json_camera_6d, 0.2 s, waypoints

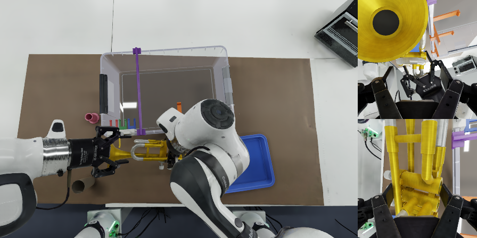R -43 116 614, -34 38 86, -6 -92 38, 77. L -162 95 533, 69 5 73, 12 -99 -4, 76. Camera 891, 1 -13 -99
{"right": {"position": [-0.043, 0.116, 0.614], "rotation": [-0.938, -0.082, -0.338, -0.057, -0.921, 0.384], "gripper": 0.077}, "left": {"position": [-0.162, 0.095, 0.533], "rotation": [-0.718, -0.115, 0.686, 0.120, -0.992, -0.040], "gripper": 0.076}}

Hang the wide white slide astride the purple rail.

{"right": {"position": [-0.043, 0.116, 0.614], "rotation": [-0.938, -0.082, -0.337, -0.058, -0.921, 0.384], "gripper": 0.036}, "left": {"position": [-0.154, 0.108, 0.536], "rotation": [-0.700, -0.125, 0.703, 0.115, -0.991, -0.061], "gripper": 0.076}}
